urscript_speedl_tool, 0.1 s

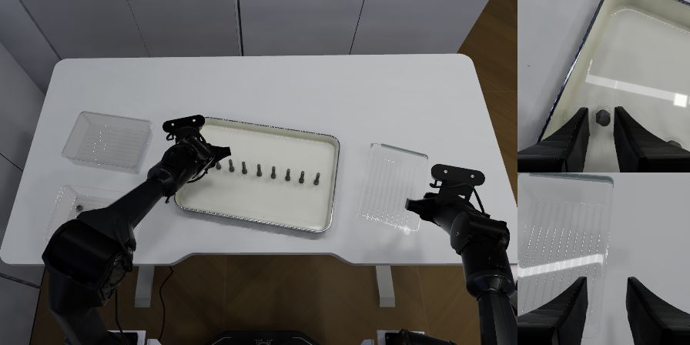R 344 748 291, 12 82 56, 98 0 -21, 29. L -156 817 438, -9 88 46, 98 -1 21, 19. Camera 869, -2 90 44, 100 2 0

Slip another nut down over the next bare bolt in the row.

speedl(in_tool([0.000, 0.000, 0.000, 0.00, 0.00, 0.00]), a=5) # right
rq_move(179) # right
speedl(in_tool([0.038, -0.075, -0.090, -0.10, 0.25, -0.11]), a=5) # left
rq_move(205) # left
